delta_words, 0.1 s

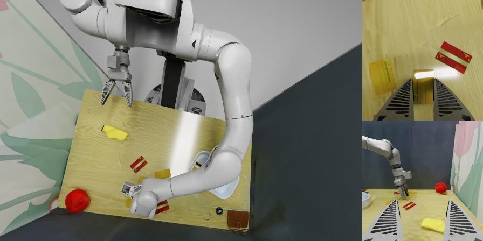R -303 778 231, -11 21 -97, -99 0 11, 119. L -200 973 -153, -20 98 6, 32 0 95, 50. Base. Camera 993, 0 98 19, 100 0 0

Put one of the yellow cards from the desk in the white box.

R right 0 close 1 L right 1 up 24 near 1 tipaway 0 close 2 B500500500
